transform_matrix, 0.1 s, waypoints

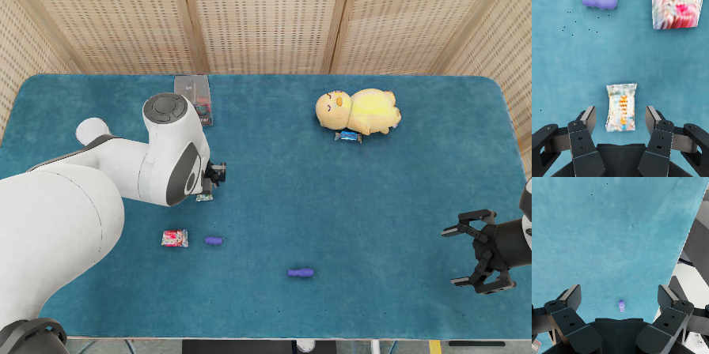R 364 -400 151, -6 50 -86, -100 1 8, 85. L 552 123 57, -2 1 -100, -4 100 1, 56. Camera 255 -50 858, 36 2 -93, 1 -100 -2
right matrix: -0.045 -0.997 -0.064 0.364 -0.865 0.007 0.501 -0.400 -0.499 0.078 -0.863 0.151; gripper: 0.085
left matrix: -0.999 -0.043 -0.017 0.552 -0.043 0.999 0.013 0.123 0.017 0.013 -1.000 0.057; gripper: 0.056

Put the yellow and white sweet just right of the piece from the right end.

right matrix: -0.047 -0.997 -0.065 0.364 -0.866 0.009 0.500 -0.400 -0.498 0.080 -0.864 0.151
left matrix: -0.999 -0.052 -0.004 0.560 -0.052 0.999 0.003 0.123 0.004 0.003 -1.000 0.053
